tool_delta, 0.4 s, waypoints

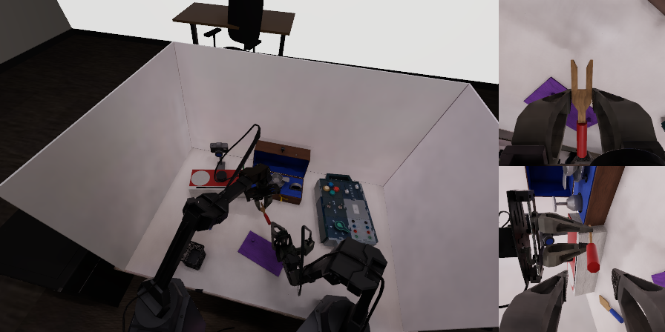R 122 840 355, -27 31 91, 8 95 -30, 41. L 84 877 469, 6 97 -23, 96 1 29, 23. Camera 987, 2 78 63, 100 -3 0

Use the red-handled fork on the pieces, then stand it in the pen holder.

R500500500500500500501 L501501496499501501477
